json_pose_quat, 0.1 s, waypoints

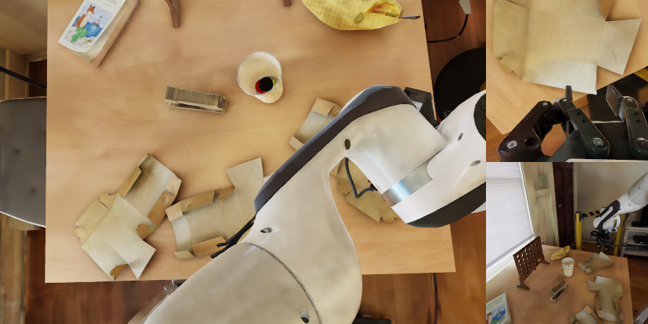R 549 -357 64, -2 1 -100, 91 -41 -2, 49. Camera 459 -200 848, 12 24 -96, 2 -97 -24
{"arm": {"position": [0.549, -0.357, 0.064], "rotation": [0.011, -0.839, -0.545, 0.003], "gripper": 0.049}}

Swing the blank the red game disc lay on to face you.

{"arm": {"position": [0.557, -0.363, 0.049], "rotation": [0.002, -0.832, -0.555, -0.001]}}
